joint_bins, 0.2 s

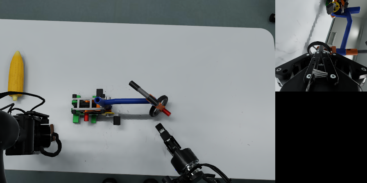R joints -4 -22 38 92 109 11 -10, 340 -98 64, 80 52 -29, 14 31 94, 0. L joints -94 9 70 -92 -85 29 -5, 326 358 23, 18 42 -89, 98 -1 19, 29. Camera 158 -27 1044, 30 0 -95, 1 -100 0

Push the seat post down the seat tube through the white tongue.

128 128 128 128 128 128 128 0 128 124 132 129 124 123 127 76
